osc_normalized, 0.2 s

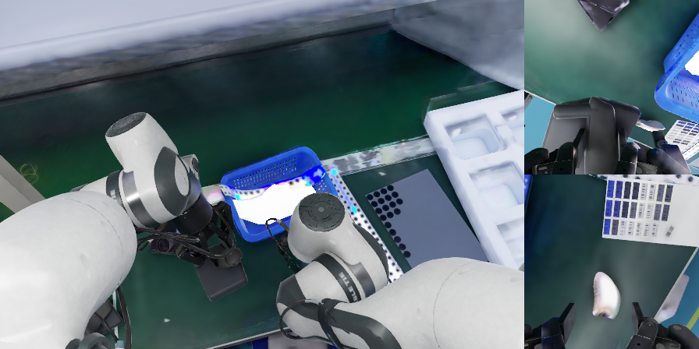R 262 -17 73, 0 0 -100, -91 -42 0, 63. L 330 141 161, -39 -25 -89, 54 -84 0, 39. Camera 37 141 1045, 44 -13 -89, -29 -96 0

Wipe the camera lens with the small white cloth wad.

[0.003, -0.017, -0.032, 0.000, 0.002, -0.010, -0.44, 0.000, 0.000, 0.000, 0.000, 0.000, 0.000, 1.00]
